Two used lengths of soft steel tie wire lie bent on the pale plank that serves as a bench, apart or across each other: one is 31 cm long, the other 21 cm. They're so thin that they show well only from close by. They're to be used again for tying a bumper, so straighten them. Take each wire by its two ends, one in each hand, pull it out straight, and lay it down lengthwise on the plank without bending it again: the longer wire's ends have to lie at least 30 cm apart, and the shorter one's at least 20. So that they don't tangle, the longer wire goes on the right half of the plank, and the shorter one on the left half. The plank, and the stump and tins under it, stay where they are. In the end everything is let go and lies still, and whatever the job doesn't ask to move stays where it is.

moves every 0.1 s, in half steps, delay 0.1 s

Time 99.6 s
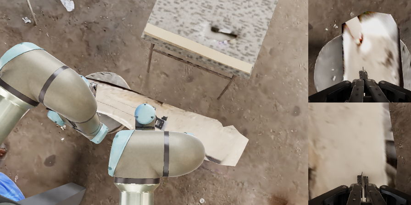C581 R494884290502600500459501409003 L431879314500600500534500594001

hold
hold
hold
hold
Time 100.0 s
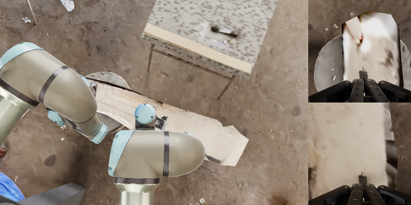C581 R494884290502600500460501409000 L431879314500600500534500594001

hold
R500494500
R500490500
R501482502499494503499
R503474505500486504499
R505470506500486504499
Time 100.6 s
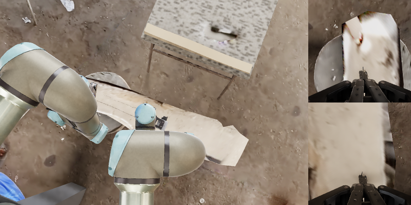C581 R494882290501600499463500407000 L431879314500600500534500594001

R505472506501494502499
R504480507
R500490504
R500496504
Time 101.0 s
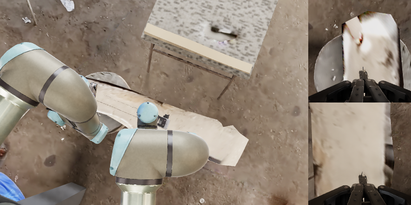C581 R495879290500600500465500406000 L431879314500600500534500594001

R500496504
R500496504
R499496503
R499496503
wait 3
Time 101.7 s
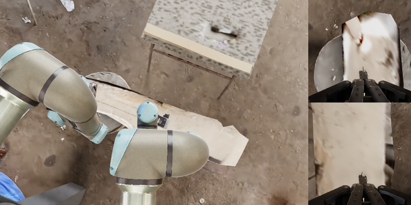C581 R495879290500600500465500406000 L431879314500600500534500594001

hold
R512500496 L510500497
R522500491 L521500492
R532500489 L530500489
R532500489 L532500489
R531500491 L532500489
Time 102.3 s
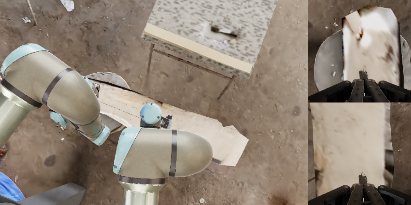C581 R499879289500600500465500406000 L435879313500600500534500594001

R531500491 L532500489
R531500491 L530500489
R529500490 L527500491
R529500490 L527500491
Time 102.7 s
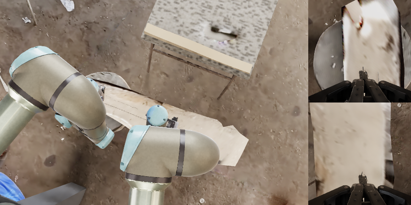C581 R505879287500600500465500406000 L441879310500600500534500594001

R529500490 L529500490
R533500490 L532500489
R531500491 L532500489
R533500490 L532500489
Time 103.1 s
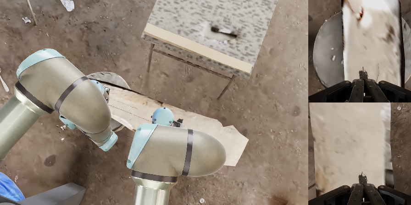C581 R510879285500600500465500406000 L447879308500600500534500594001

R530500489 L531498491
R532498489 L531498491
R527498491 L528498493
R529500490 L530498492
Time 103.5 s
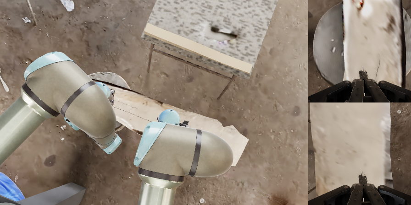C581 R516878283500600500465500406000 L452879306500600500534500594001

R529500490 L531498491
R532500489 L534498492
R532500489 L534498492
R532500489 L534498492
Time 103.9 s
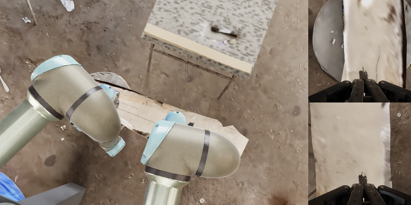C581 R520878281500600500465500406000 L456879305500600500534500594001

R532500489 L535498489
R532500489 L534498492
R527500491 L530496492
R527500491 L530496494
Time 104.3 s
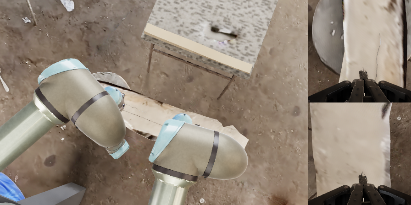C581 R526878279500600500465500406000 L462879303500600500534500594001

R529500490 L531496491
R532502489 L534498492
R532502489 L533498490
R532502489 L534498492
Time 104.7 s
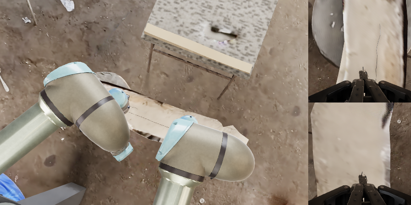C581 R531878278500600500465500406000 L467879301500600500534500594001

R531502487 L533498490
R531502487 L536498491
R525502488 L531498491
R527502487 L531496491
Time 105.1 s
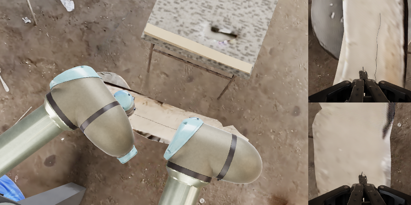C581 R537878276500600500465500406000 L473879299500600500534500594001

R527502487 L530496492
R531502487 L534496492
R531502487 L534498492
R531502487 L536498491
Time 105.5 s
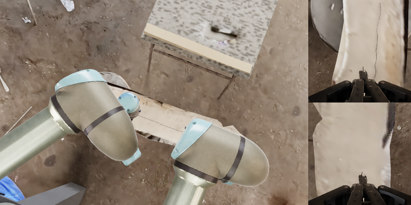C581 R542878274500600500465500406000 L478879297500600500534500594001

R531502485 L535498489
R529502486 L533498490
R527502487 L530498492
R528502489 L530498492
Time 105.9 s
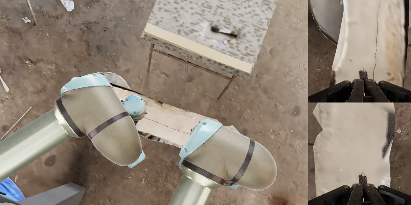C581 R548878272500600500465500406000 L483879295500600500534500594001

R528504489 L531498491
R530504488 L533498490
R529504486 L535498489
R531504485 L535498489
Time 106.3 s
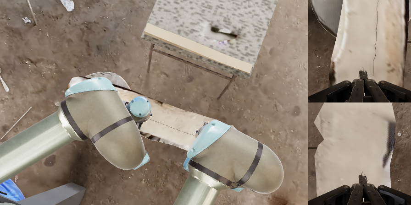C581 R553878271500600500465500406000 L489879293500600500534500594001

R530504483 L535498489
R531504485 L533498490
R524504486 L530498492
R524506486 L530500492
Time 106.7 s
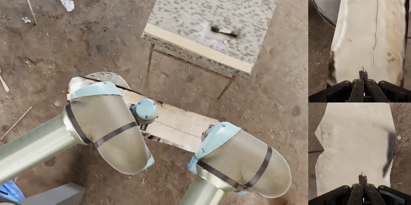C581 R559878269500600500465500406000 L494879291500600500534500594001

R526508485 L530502492
R531510485 L530502489
R530510488 L528504489
R529510486 L530506488
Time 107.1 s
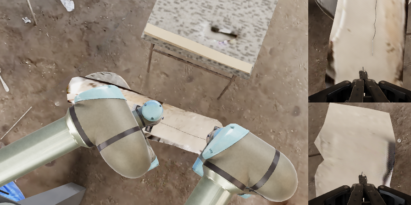C581 R564879267500600500465500406000 L500879290500600500534500594001

R528510484 L530506488
R529508486 L530506488
R525508488 L526504489
R523508489 L524504490
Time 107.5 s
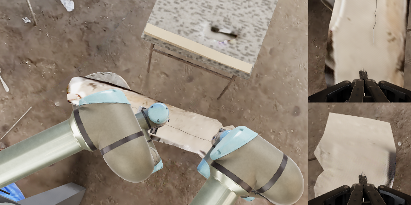C581 R570880265500600500465500406000 L506880288500600500534500594001

R522508487 L522504491
R523508489 L522504491
R519508488 L521504492
R517508489 L518504491
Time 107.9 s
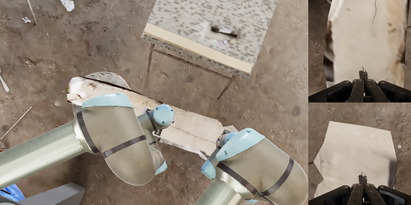C581 R574881263500600500465500406000 L510880287500600500534500594001

R515506490 L516504492
R513506491 L514502493
R512506492 L513502494
R512506492 L511502495
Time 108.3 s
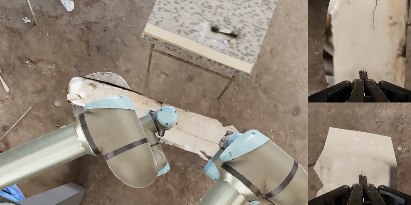C581 R577881262500600500465500406000 L513881285500600500534500594001

R510506493 L511504495
R508506494 L509502496
R505506493 L509502496
R507504492 L507502496
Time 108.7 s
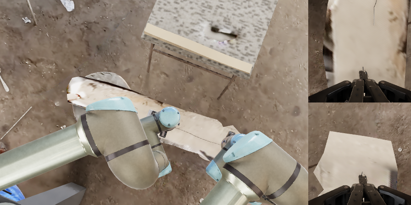C581 R579881262500600500465500406000 L515881285500600500534500594001

R505504493 L507502496
R505504493 L505502497
R505504496 L505502497
R505506496 L505502497
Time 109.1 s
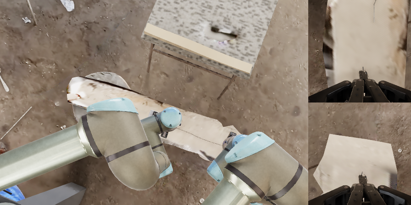C581 R580881261500600500465500406000 L516881284500600500534500594001

R503506496 L503502496
R502506495 L503502496
R502504495 L503502496
R502506495 L502504499
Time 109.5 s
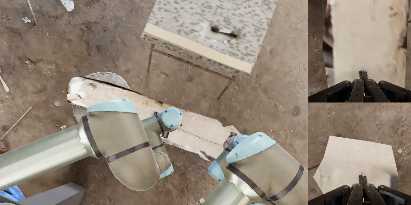C581 R581882261500600500465500406000 L517881284500600500534500594001

R500506496 L498504501
R500508496 L496506500
R500506496 L496504500
R500508496 L496506500
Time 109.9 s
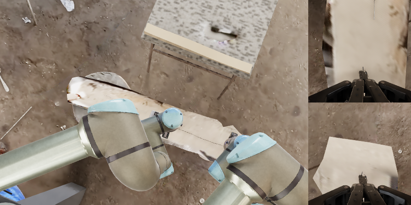C581 R582882261500600500465500406000 L517882284500600500534500594001

R500506496 L496504502
R502508495 L495506503
R502506495 L495504503
R502506495 L494504501
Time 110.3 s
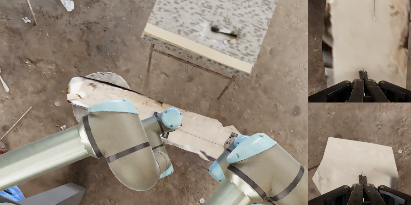C581 R582883260500600500465500406000 L517882284500600500534500594001

R501504497 L496504500
R501504497 L496502500
L496502500
hold
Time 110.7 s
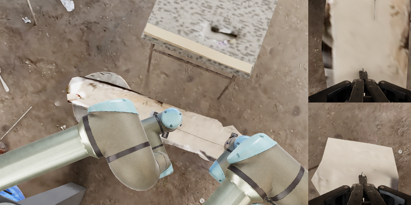C581 R582883260500600500465500406000 L517882284500600500534500594001

hold
hold
hold
hold
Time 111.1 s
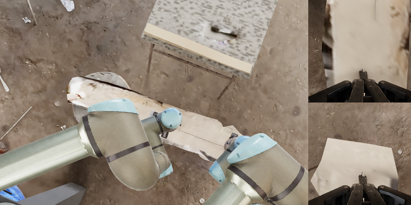C581 R582883260500600500465500406000 L516883284500600500534500594001

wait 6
R500502500 L500502500
hold
R500504500 L500504500
hold
R500504500 L501504502
L501504502
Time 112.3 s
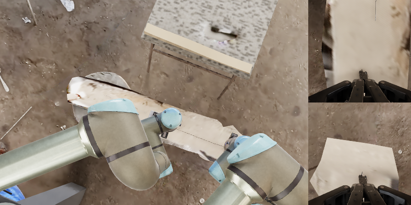C581 R582884260500600500465500406000 L516883284500600500534500594001

R500504500 L503504501
L502502499
R500504500 L502502499
L500504500
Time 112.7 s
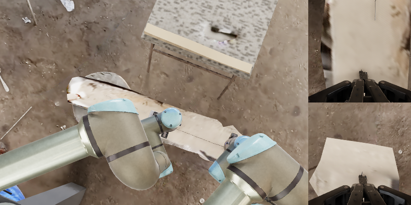C581 R582884260500600500465500406000 L516884284500600500534500594001

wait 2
L500500500
hold
L500498500
hold
R500496500 L500496500
R500494500 L500492500
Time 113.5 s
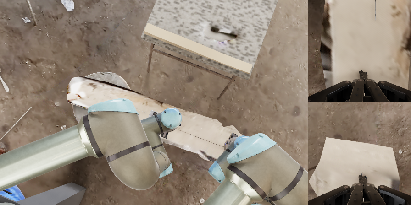C581 R582885260500600500465500406000 L516884284500600500534500594000

R500494500 L500492500
R504494503 L503494501
R504494503 L505494502
R504494503 L505494502
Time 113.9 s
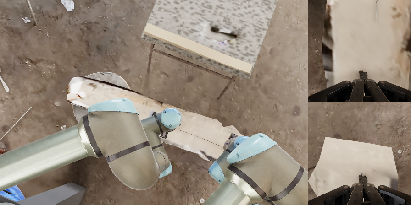C581 R582884260500600500465500406000 L516883284500600500534500594000

R501496502500500500514 L505494502500500500514
R501498502500500500506 L504494503500500500507
R500496500500500500514 L503494501500500500515
R500492500 L503492501
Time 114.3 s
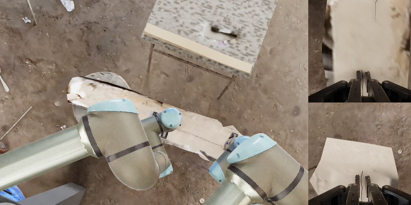C581 R582884260500600500465500406010 L516883284500600500534500594010

R500476500500500500508 L500476500500500500507
R501462502 L500460500
R487452506500500500540 L488450504500500500540
R475452508500500500540 L475452508500500500540
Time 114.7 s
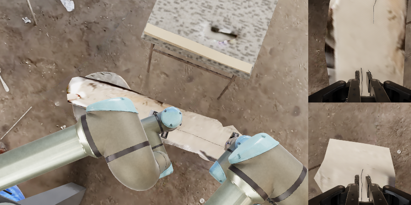C581 R582879260500600500465500406015 L516878284500600500534500594016

R452436515500500500540 L450436516500500500540
R438418519500500500540 L436418520500500500540
R428404522500500500540 L427406525500500500540
R428406522500500500532 L429406524500500500538
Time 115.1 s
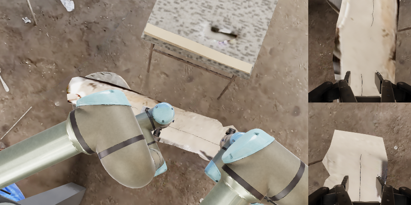C581 R573867262500600500465500406062 L507866287500600500534500594056

R430406521500500500519 L427406525500500500526
R428406522500500500506 L427406523500500500514
R428406522 L427406523
R428406522 L427408523
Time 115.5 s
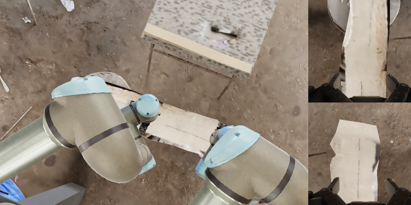C581 R560849266500600500465500406087 L494849291500600500534500594088

R428406522 L427406525
R430406521 L427408525
R428406522 L427406523
R430406521 L427408523
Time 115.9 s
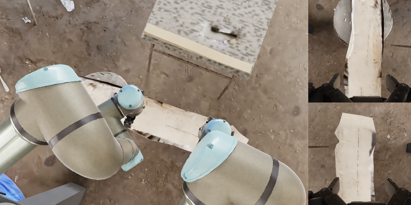C581 R548832270500600500465500406087 L480832295500600500534500594088

R428406522 L427406523
R430406521 L425406524
R442422518 L438424519
R455440513 L452442515
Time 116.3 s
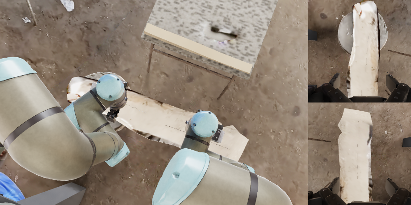C581 R534813275500600500465500406087 L466813300500600500534500594088

R477472507 L477472507
R490488503 L490486503
hold
hold
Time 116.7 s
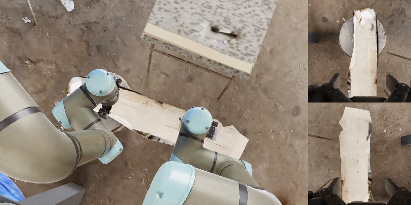C581 R531809276500600500465500406087 L463809301500600500534500594088

hold
hold
hold
hold
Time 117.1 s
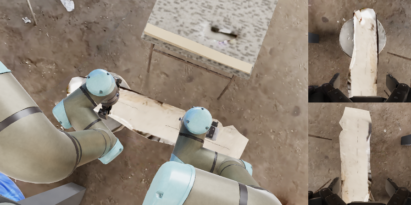C581 R531810276500600500465500406087 L463809301500600500534500594088

hold
hold
hold
hold
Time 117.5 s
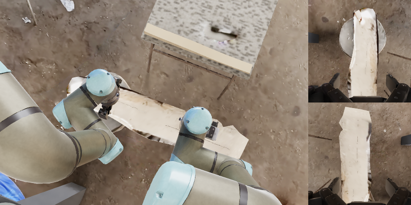C581 R531810276500600500465500406087 L463809301500600500534500594088

hold
hold
hold
hold
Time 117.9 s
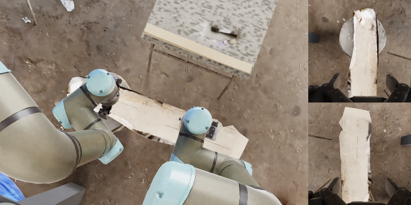C581 R531810276500600500465500406087 L463809301500600500534500594088

done
